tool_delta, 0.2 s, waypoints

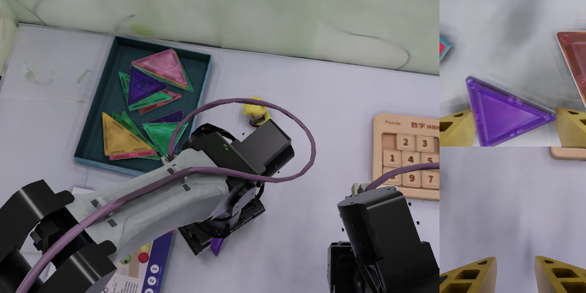R 172 690 109, 1 94 34, 100 0 -2, 29. L -1 803 184, -1 100 0, 83 1 56, 61. Camera 817, 0 94 35, 100 0 0

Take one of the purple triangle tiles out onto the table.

R499500500500500500501 L500501501500500498493
